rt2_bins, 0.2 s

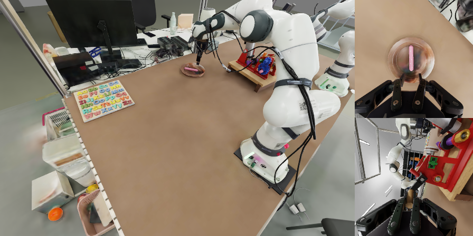R 263 -187 237, -14 99 -3, 18 -1 -98, 20. L 720 248 94, 7 -7 -99, 60 -79 10, 46. Camera 4 1086 669, 47 -45 -76, -62 -78 7

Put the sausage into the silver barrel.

0 128 128 128 128 127 128 254 129 128 128 128 128 128 122
